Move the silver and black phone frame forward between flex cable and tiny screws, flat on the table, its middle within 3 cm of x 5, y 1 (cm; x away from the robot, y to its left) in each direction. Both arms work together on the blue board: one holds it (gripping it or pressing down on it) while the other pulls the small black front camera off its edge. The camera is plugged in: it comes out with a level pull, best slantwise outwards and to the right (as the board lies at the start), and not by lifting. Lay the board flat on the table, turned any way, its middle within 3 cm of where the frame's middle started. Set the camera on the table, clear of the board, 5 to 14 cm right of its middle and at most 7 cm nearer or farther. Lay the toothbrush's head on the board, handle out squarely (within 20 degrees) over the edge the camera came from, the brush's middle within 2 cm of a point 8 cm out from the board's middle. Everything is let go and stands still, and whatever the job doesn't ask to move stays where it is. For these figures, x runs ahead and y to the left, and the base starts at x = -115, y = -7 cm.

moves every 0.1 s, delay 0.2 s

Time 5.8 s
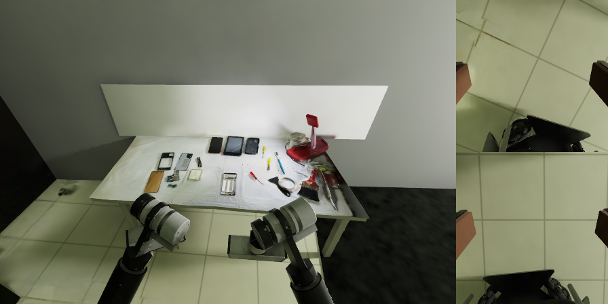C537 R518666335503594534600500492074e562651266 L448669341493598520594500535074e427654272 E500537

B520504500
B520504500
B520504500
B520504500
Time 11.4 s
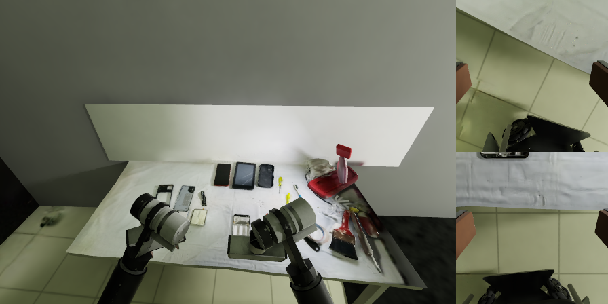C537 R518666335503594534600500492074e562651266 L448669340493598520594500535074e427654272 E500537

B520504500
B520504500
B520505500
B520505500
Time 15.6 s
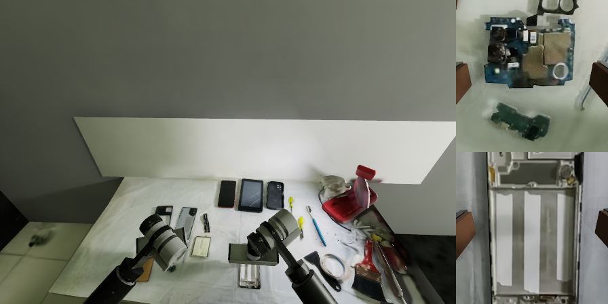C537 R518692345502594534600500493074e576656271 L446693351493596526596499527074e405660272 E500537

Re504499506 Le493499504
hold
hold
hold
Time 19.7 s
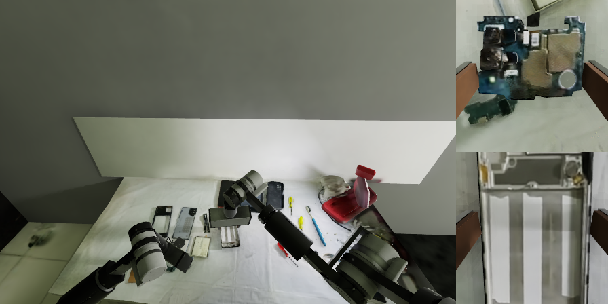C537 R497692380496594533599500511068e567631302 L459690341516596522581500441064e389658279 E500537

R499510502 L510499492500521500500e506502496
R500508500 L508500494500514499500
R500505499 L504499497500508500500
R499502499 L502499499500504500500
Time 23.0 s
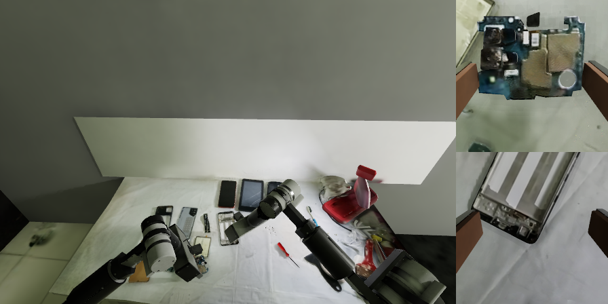C537 R510686362467589531574504567061e598649294 L476690339526596511539500408064e398654285 E500537

R533504460505469505494 L554499506500524500500
R527504467504474504494 L552498506501523501500
R522503474503480503495 L550498506500522500500
R514501483502487502500 L543498505500519500500
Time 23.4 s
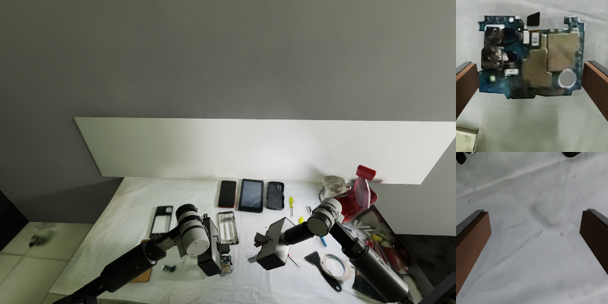C537 R522687345448584518535502594053e622655286 L499691341527596502505500400064e412645294 E500537

R509501490501493501500 L535498504501515500500
R504501496501497500500 L524502502500511500500
L516506502500507500500
L508509501500504500500
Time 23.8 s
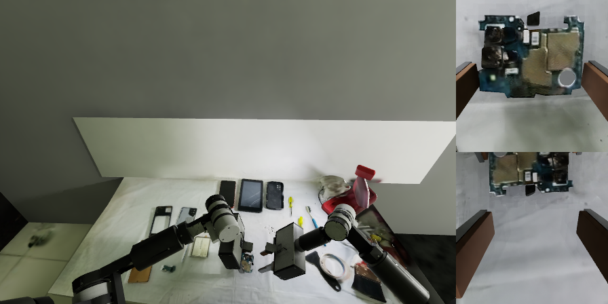C537 R526687340445582512522500598051e630655283 L513691343527596495481500402064e423636301 E500537

L502511499
L501509499
L501505499
L501502499
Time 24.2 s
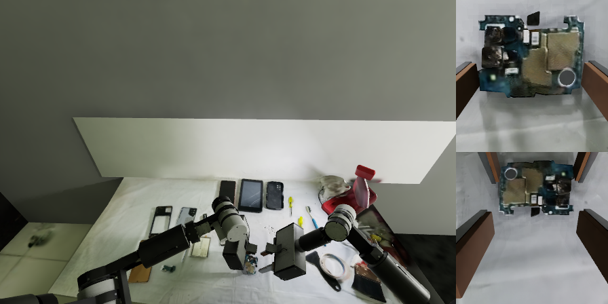C537 R526687340445582512522500598051e631655283 L515695343527596494478500402064e425635302 E500537

hold
hold
hold
hold
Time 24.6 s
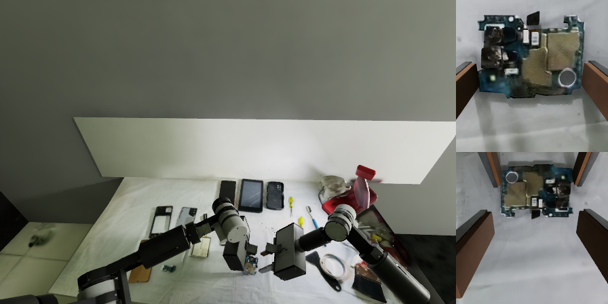C537 R526687340445582512522500598051e631655283 L515696344527596494478500402064e425635302 E500537

hold
hold
R498502500500500500490
R495505501500499501490
R492510502500499501479 L501499499
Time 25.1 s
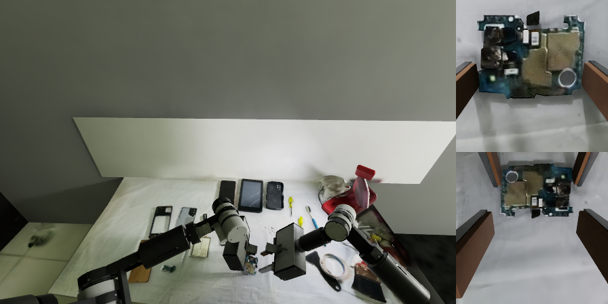C537 R526688341445582513522500598045e630655283 L515696344527596494478500402064e425635302 E500537

R490513503500500500482
R491510502500500500484
R493507501500499500489
R496504501500499500495
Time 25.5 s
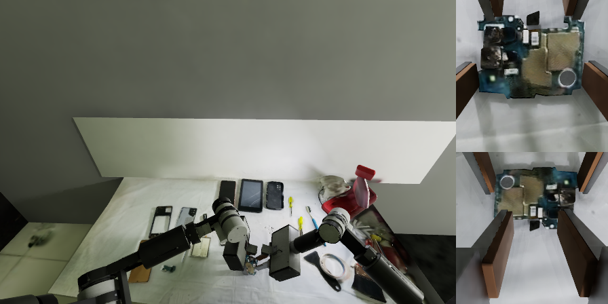C537 R522692342444582512521500598020e628656283 L515696344527596494478500402064e426635302 E500537

hold
hold
hold
hold
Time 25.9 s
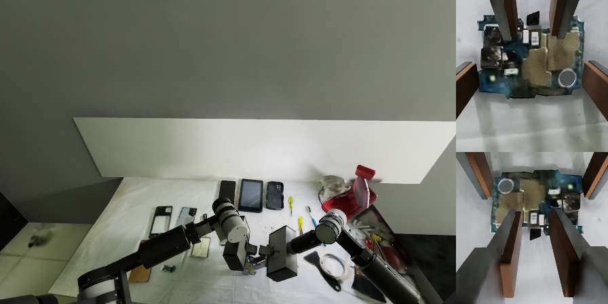C537 R522693342444582512520500598016e627656283 L515696344527596494478500402064e426635302 E500537

R500501500
R500503500500501500500
R500504499
R500504499
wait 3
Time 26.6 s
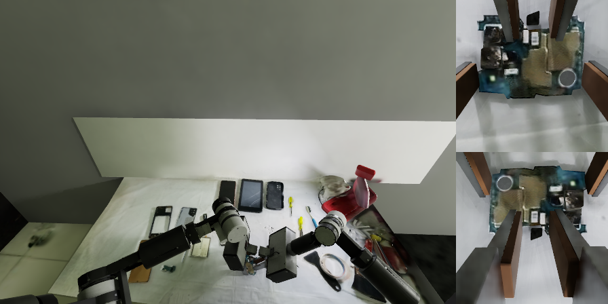C537 R521695342444582512521500598016e627656282 L515696344527596494478500402064e426635302 E500537

hold
R500500500500500500491
R500500500500500500491
hold
hold
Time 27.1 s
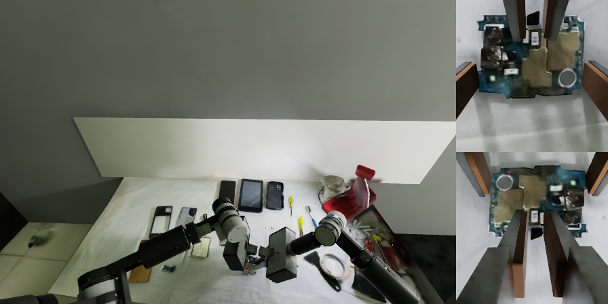C537 R521695342444582512521500598006e627656282 L515696344527596494478500402064e426635302 E500537

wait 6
R501500499
R502499497
R503499496
R504500496
R504500496
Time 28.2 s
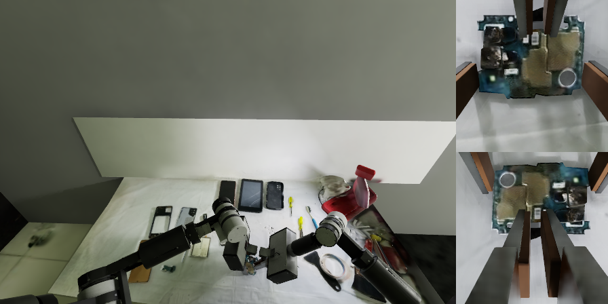C537 R522694341444582512521500598006e628657281 L515696344527596494478500402064e426635301 E500537

R503500496
R502500498
hold
hold
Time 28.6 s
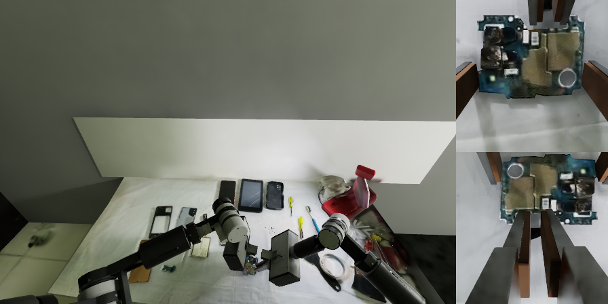C537 R523695339444582512521500598006e629657280 L515696343527596494478500402064e426635301 E500537

hold
R503497499 L500499500500500500514
R507495498 L500499500500500500511
R510496504 L500499500500500500505
R512498510
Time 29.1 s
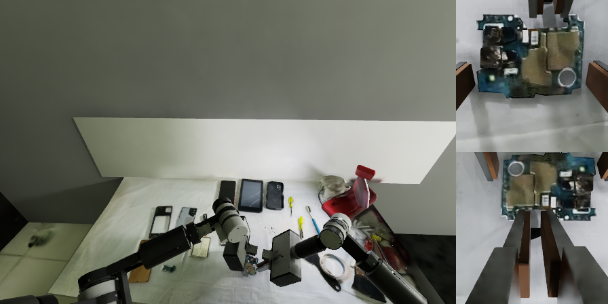C537 R525694339444582512521500598006e630657280 L515696343527596494478500402074e426635301 E500537

R513499515 L500494500
R513499517 L500488500
R512499517 L497478500
R511500517 L493471500
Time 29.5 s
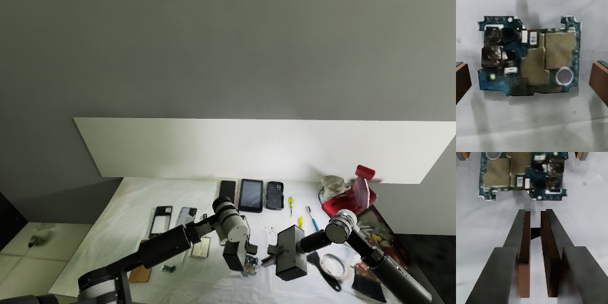C537 R530693344444582512521500598006e633655282 L515693343527596494478500402074e425635302 E500537

R507501511 L479476498
R504502505 L467483495
R502504502 L456485493
R501504500 L448484492
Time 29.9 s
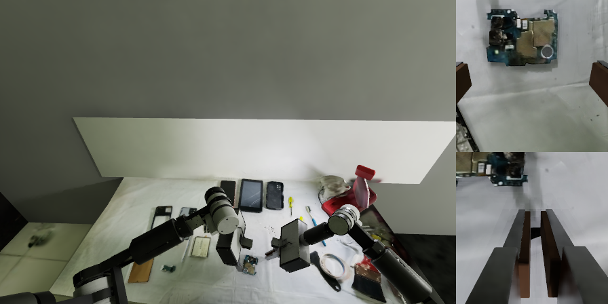C537 R533694349444582512521500598006e634654284 L507683342527596494478500403074e418636303 E500537

R500502500 L453486493
L460488494
L473492496
L484496498e492506494
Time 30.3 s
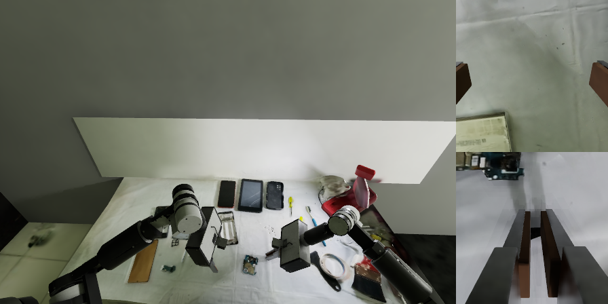C537 R533695349444582512521500598006e634654283 L487677338527596494478500403074e405641301 E500537

L493498499e499504495
hold
hold
hold
